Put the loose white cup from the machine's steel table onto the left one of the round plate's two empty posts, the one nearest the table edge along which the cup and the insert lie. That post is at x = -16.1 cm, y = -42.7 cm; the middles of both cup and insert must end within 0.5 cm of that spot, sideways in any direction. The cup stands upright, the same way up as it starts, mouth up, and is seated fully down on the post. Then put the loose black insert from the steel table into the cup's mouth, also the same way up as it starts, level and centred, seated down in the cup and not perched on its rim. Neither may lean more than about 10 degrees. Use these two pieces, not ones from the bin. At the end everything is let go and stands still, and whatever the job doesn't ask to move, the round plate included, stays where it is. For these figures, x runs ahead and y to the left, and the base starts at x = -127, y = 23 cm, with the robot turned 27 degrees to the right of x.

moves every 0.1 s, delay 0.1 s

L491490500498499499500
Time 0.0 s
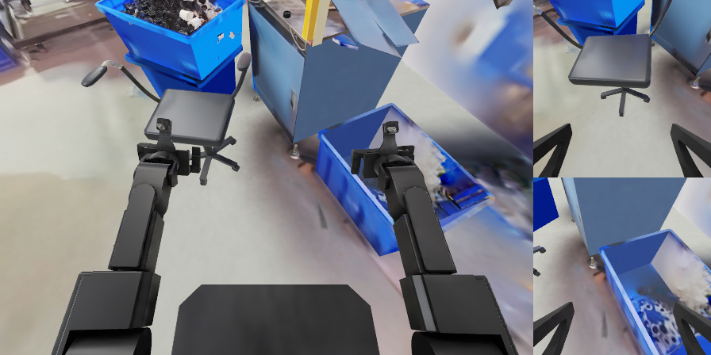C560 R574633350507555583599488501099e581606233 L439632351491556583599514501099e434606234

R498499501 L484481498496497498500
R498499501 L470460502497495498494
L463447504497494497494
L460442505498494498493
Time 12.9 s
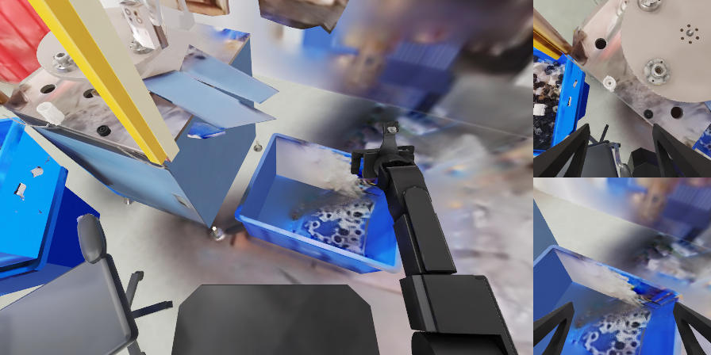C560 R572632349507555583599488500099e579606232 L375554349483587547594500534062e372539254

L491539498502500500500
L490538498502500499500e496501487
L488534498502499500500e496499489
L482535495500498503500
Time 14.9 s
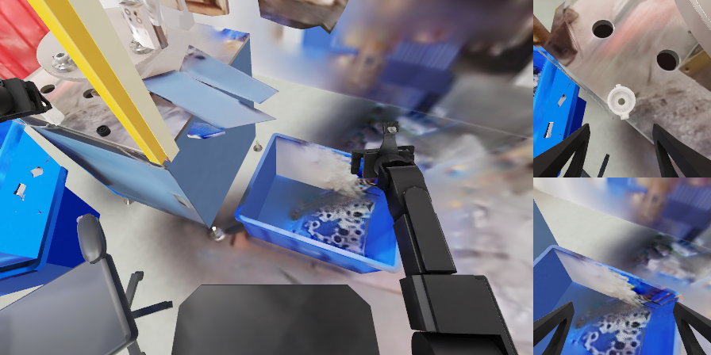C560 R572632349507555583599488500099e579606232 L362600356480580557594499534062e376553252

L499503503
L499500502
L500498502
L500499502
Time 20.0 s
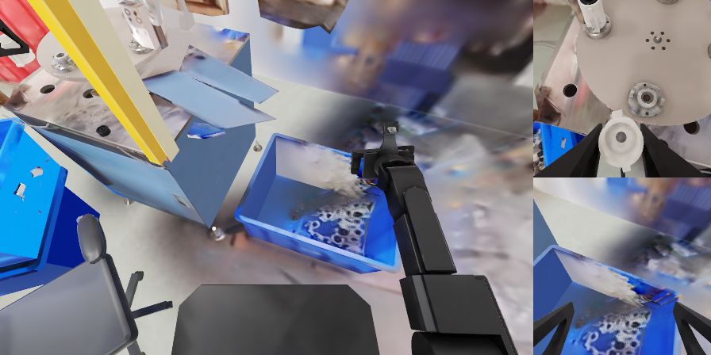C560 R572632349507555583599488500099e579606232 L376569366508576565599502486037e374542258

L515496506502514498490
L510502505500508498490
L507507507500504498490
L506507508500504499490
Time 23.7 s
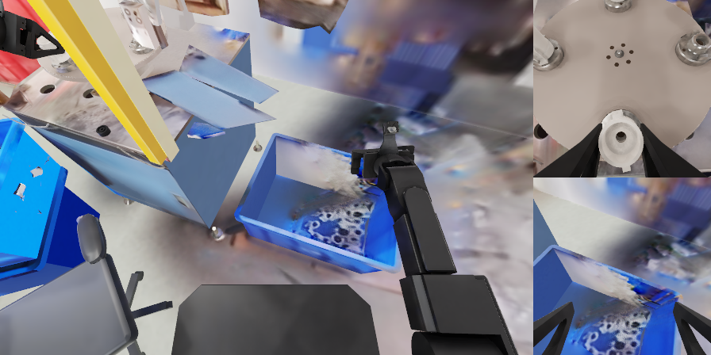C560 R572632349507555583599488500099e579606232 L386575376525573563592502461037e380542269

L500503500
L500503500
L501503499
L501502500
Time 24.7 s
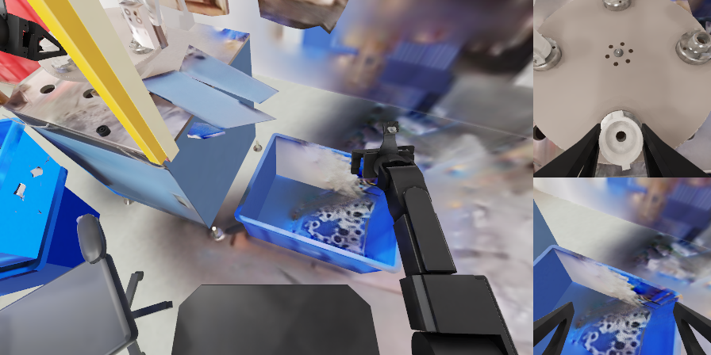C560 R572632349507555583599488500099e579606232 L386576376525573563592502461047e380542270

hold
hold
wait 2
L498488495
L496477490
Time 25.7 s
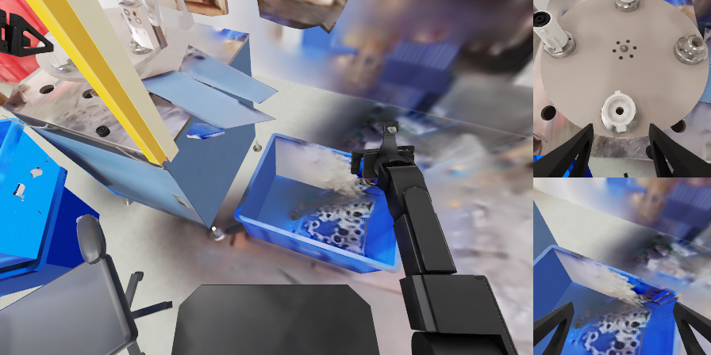C560 R572632349507555583599488500099e579606232 L384570368519574564596501470055e375542260

L519488467504491500500
L520493467503495501500
L523493470504495500495
L520495468504491500495
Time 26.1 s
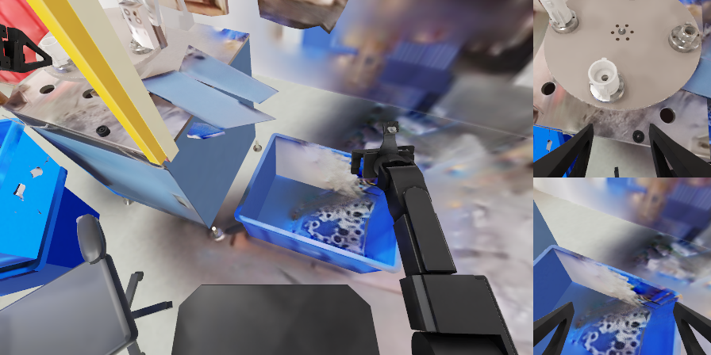C560 R572632349507555583599488500099e579606232 L388569357509573568599501486054e371544248

L520498468502494501500
L520504472502496501500e498507479
L516509475503494500500e500512480
L517517475502494499500
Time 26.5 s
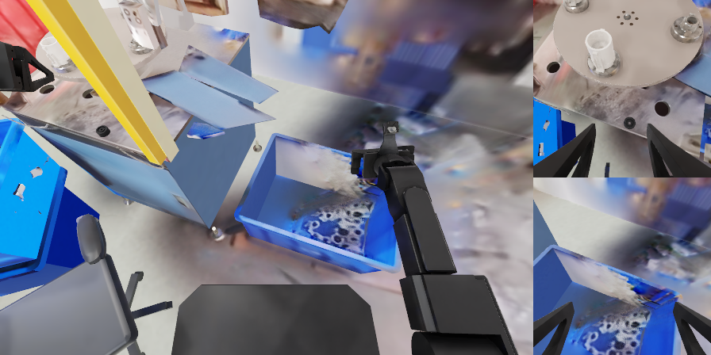C560 R572632349507555583599488500099e579606232 L392573346499571570600501501050e370546239

L519522480502497499500
L517525485502498499500
L512527486501498499500
L512529489501498499500
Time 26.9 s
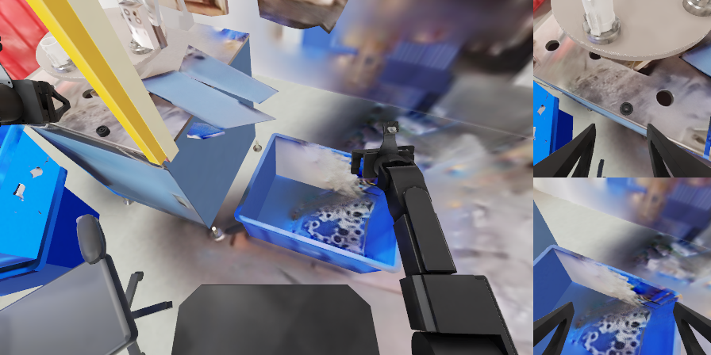C560 R572632349507555583599488500099e579606232 L395584339493570571600501509050e371551234

L509530491501497500500
L511530493
L508523494499500499500
L501517501
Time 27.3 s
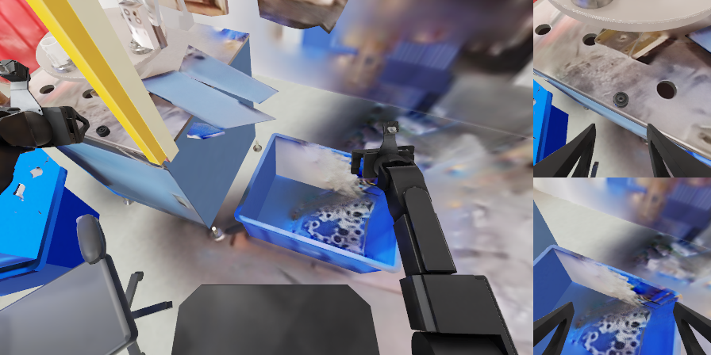C560 R572632349507555583599488500099e579606232 L398594337491569572599500512050e374557232

L498514507
L498515508499498499500e507513505
L498510508e507512505
L498507508
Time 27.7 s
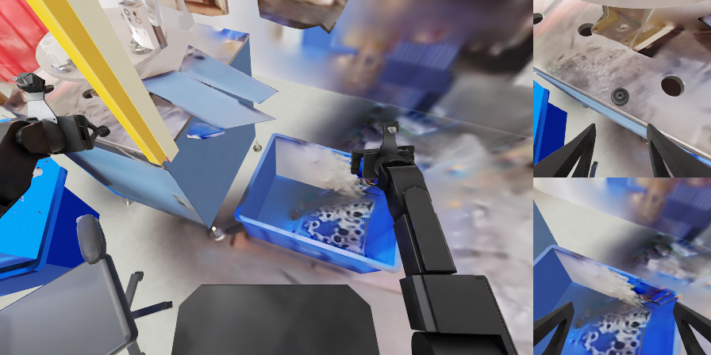C560 R572632349507555583599488500099e579606232 L399601339490569571599500513050e376561233

L496504506
L497503506
L500505505
L500506506
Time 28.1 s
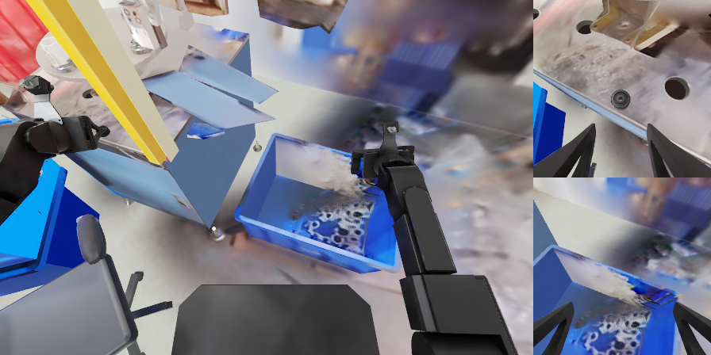C560 R572632349507555583599488500099e579606232 L398603341490570571599500514050e377563235

L500504505
L499501503
hold
hold
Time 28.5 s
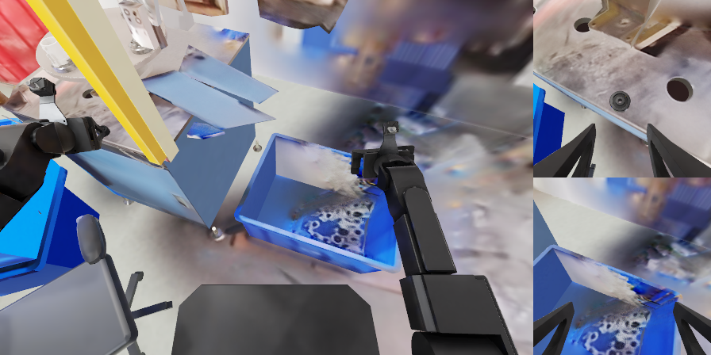C560 R572632349507555583599488500099e579606232 L398605342490570571599500514050e378564236

hold
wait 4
L499504505
L498507509
L497512512
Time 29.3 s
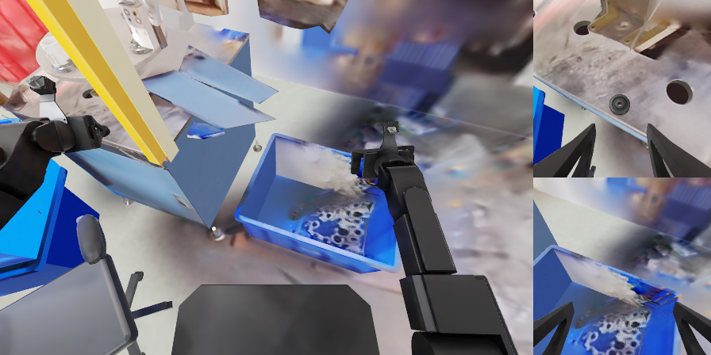C560 R572632349507555583599488500099e579606232 L398605343490569572599500514050e378565237

L497513512
L496512510
L497508506
L498507504
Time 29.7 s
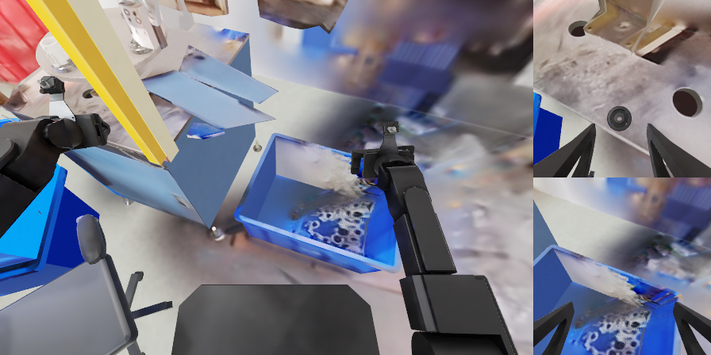C560 R572632349507555583599488500099e579606232 L397609348490569572599500514050e380567240

L500507505
L500507505
L499507505
L498507505
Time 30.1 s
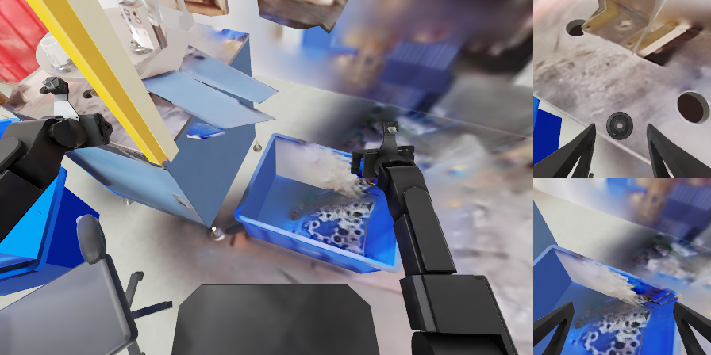C560 R572632349507555583599488500099e579606232 L396611350490569572599500514050e381568242

L499506505
L500505503
L500503501
hold
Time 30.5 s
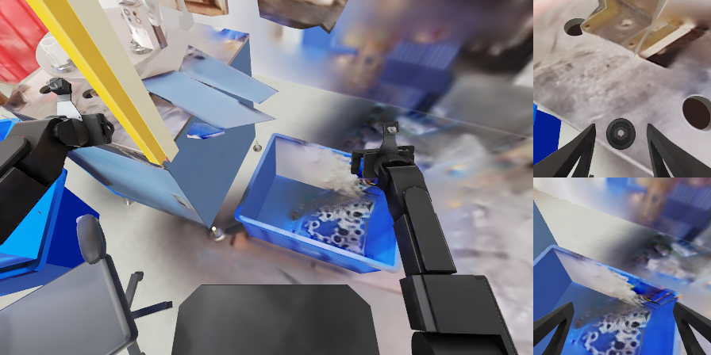C560 R572632349507555583599488500099e579606232 L396612352490569571599500514050e382568243

hold
hold
L501501499500500500460
L501501499500500500460
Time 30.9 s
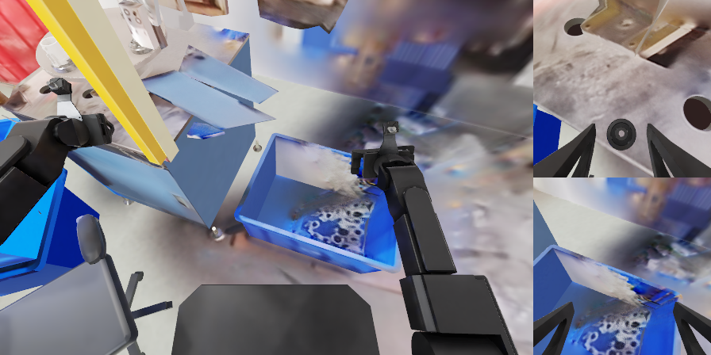C560 R572632349507555583599488500099e579606232 L396612352490569571599500514043e382568244

L501501499500500500475
L501501499500500500485
L501501499500500500485
L501501499500500500485
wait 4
L500488501
L499475502
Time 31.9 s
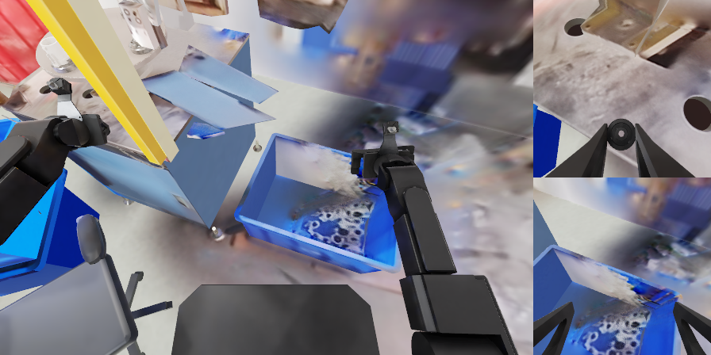C560 R572632349507555583599488500099e579606232 L396612352490569571599500515026e382568244

L498456505500502500490
L494440508
L492432510503501501490
L495435508
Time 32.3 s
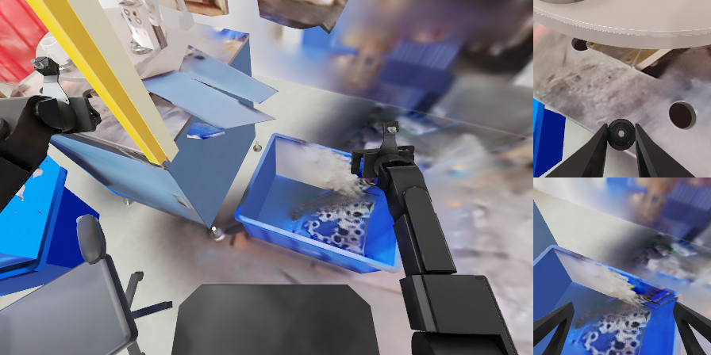C560 R572632349507555583599488500099e579606232 L396600352490572569599501513026e379563245

L496438507
L495437506502501499490
L492437509501501499490
L489437513501502500490e496481514
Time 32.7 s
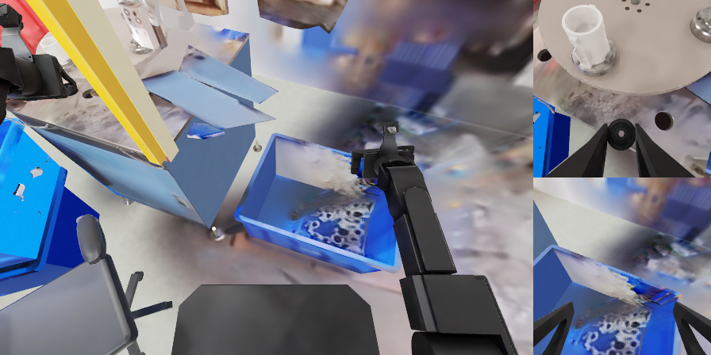C560 R572632349507555583599488500099e579606232 L395579354492573567599500512026e376555249

L484453520499503500490e499483519
L476472524498501499490
L475486522495500498490
L486497513495500497490
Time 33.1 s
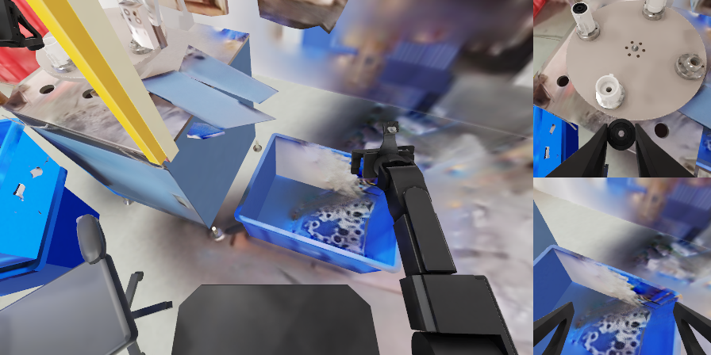C560 R572632349507555583599488500099e579606232 L390561362494574567600502506026e376549256

L492504513497499497490
L494507513
L494507514498500498490
L494505511e501491509
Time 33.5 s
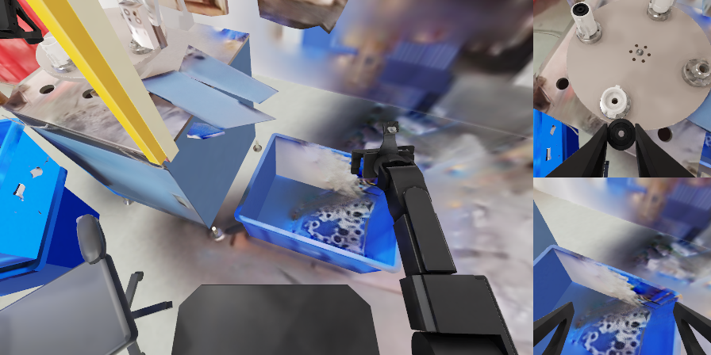C560 R572632349507555583599488500099e579606232 L388563367496577564600501505026e377547261

L493504509498499499490e500491507
L493503506
L490501506
L495503507
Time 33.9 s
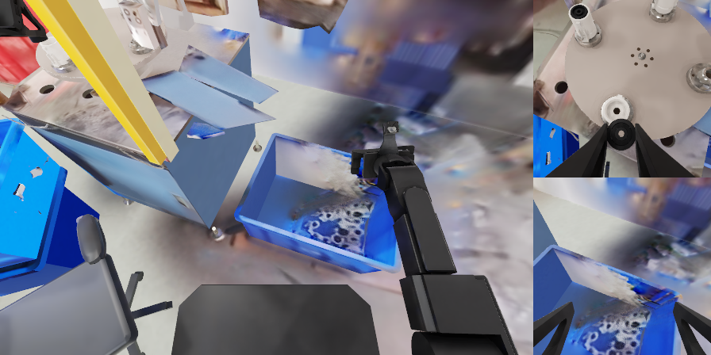C560 R572632349507555583599488500099e579606232 L386564370497578563600500505026e378545264

L496504507499500499490
L496502505
L495500502
L497499501
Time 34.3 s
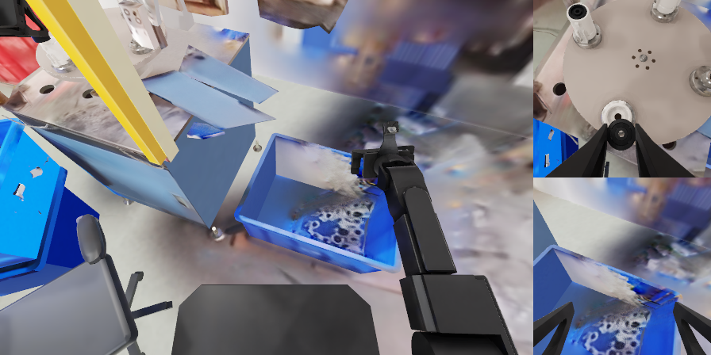C560 R572632349507555583599488500099e579606232 L386565372498578562600500504026e379545266

L497499501
L497499501
L497499500
hold
hold
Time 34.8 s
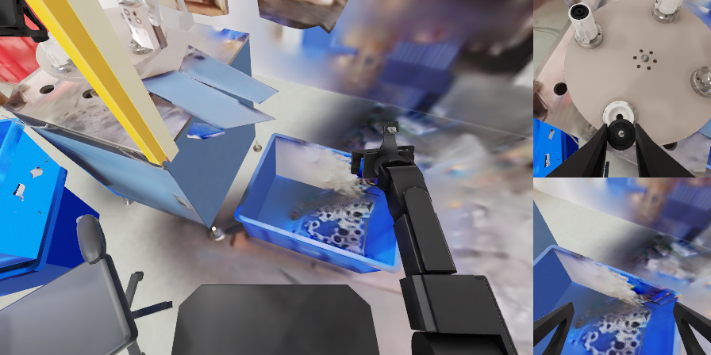C560 R572632349507555583599488500099e579606232 L385565372497578562600500505026e379545266

hold
L499502502
L499505504
L500507505
L501508505
L500507505
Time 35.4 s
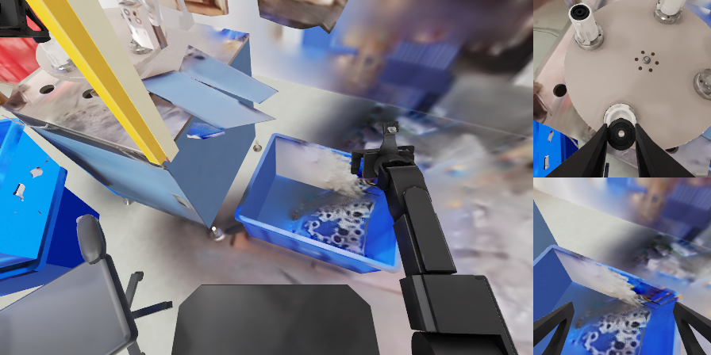C560 R572632349507555583599488500099e579606232 L385566374498578562600499505026e380545267

L500506504
L500504502
L501503501
hold
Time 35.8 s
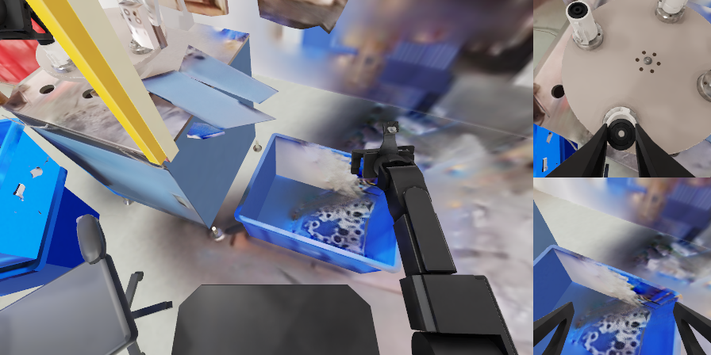C560 R572632349507555583599488500099e579606232 L385568375498578562600499505026e380545268

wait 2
L501503501
L501505502
L500505503
L500505504
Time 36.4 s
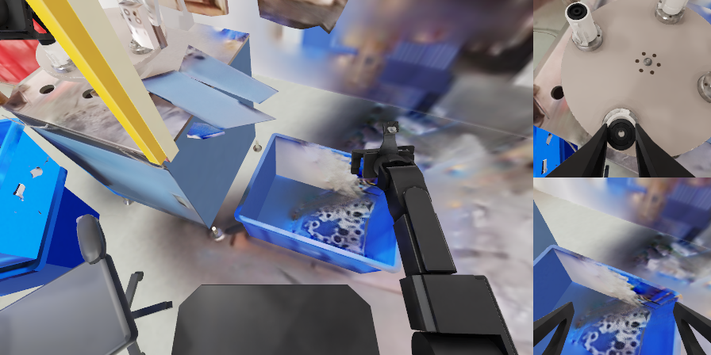C560 R572632349507555583599488500099e579606232 L385568376497578563600499505026e381545269

L500504502
L500503500
hold
hold
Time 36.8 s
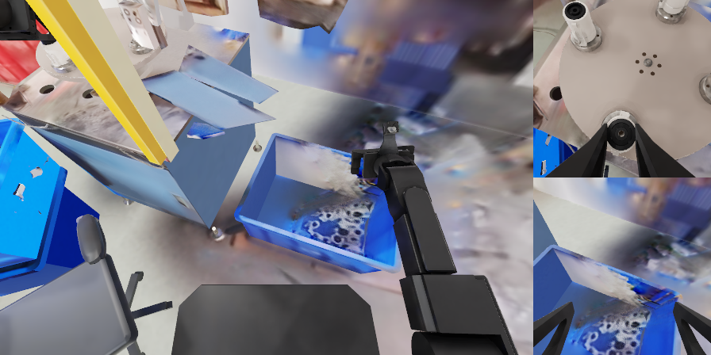C560 R572632349507555583599488500099e579606232 L385569377498578562600499505026e381545269

L500501500499500500521
L500501500499500500521
L500500501500500500516
hold
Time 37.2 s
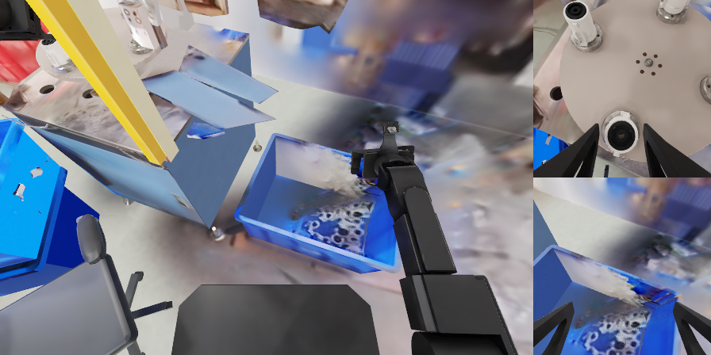C560 R572632349507555583599488500099e579606232 L385569377497578562600499505044e381545270

hold
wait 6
L500489496
L500478492
L501465480
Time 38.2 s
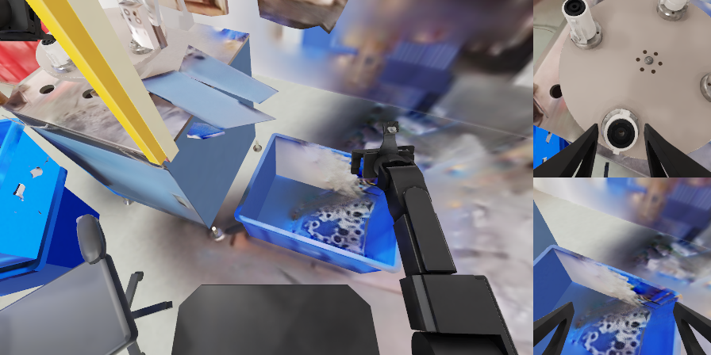C560 R572632349507555583599488500099e579606232 L385569376498580560600499505045e381545269

L500457469503501501500
L499457460504501501500
L502467456503502500500
L505481472502503500500
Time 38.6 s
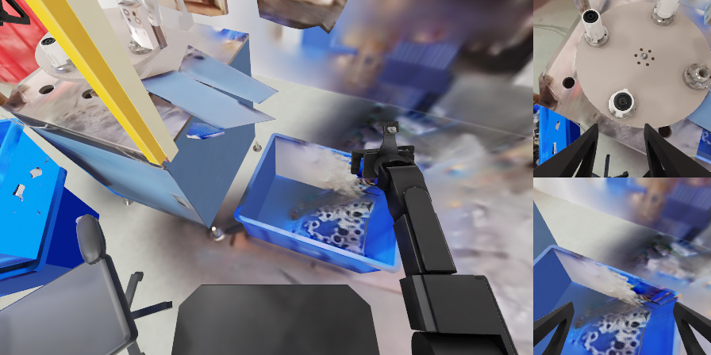C560 R572632349507555583599488500099e579606232 L385556364497579561600499506045e376541262

L503489489e493491489
L503495497e497493496
L501497496
L500494496
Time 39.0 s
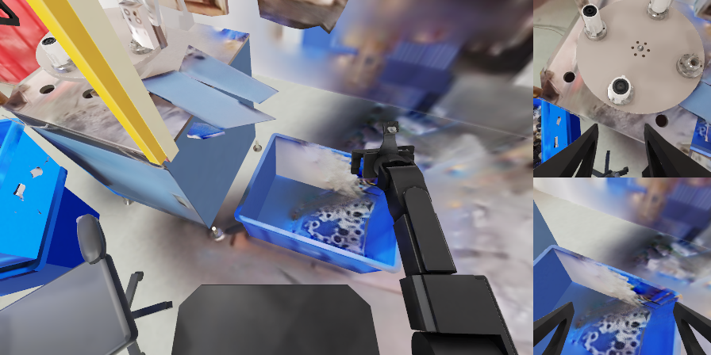C560 R572632349507555583599488500099e579606232 L386554360498579561600499504045e373540257

L500494497
L501496498
L500498499
L500498499
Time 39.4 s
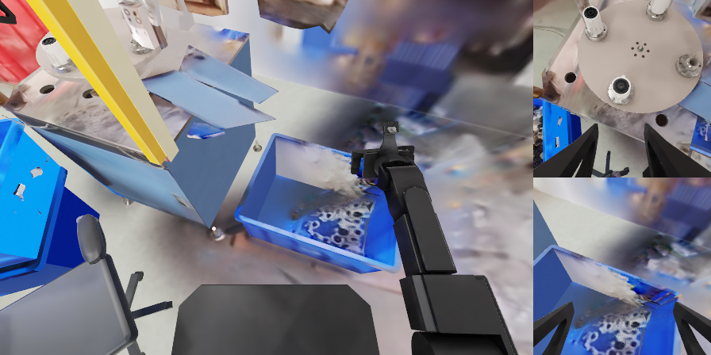C560 R572632349507555583599488500099e579606232 L386553359498579561600500504045e373539256

hold
hold
hold
hold
